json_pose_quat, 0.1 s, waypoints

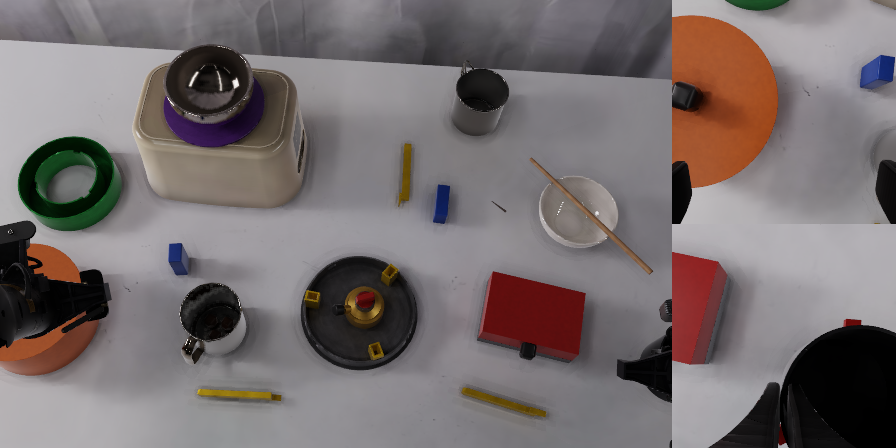R 262 -384 117, 45 4 -89, 3 -100 -3, 4. L 262 358 191, 40 8 -91, 27 -96 4, 99. Camera 5 6 981, 43 3 -90, 7 -100 0
{"right": {"position": [0.262, -0.384, 0.117], "rotation": [0.019, -0.973, -0.013, -0.230], "gripper": 0.004}, "left": {"position": [0.262, 0.358, 0.191], "rotation": [0.011, -0.968, -0.136, -0.210], "gripper": 0.099}}

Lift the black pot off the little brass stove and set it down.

{"right": {"position": [0.260, -0.392, 0.087], "rotation": [0.010, -0.972, -0.009, -0.237], "gripper": 0.000}, "left": {"position": [0.261, 0.362, 0.186], "rotation": [0.025, -0.971, -0.120, -0.205], "gripper": 0.100}}
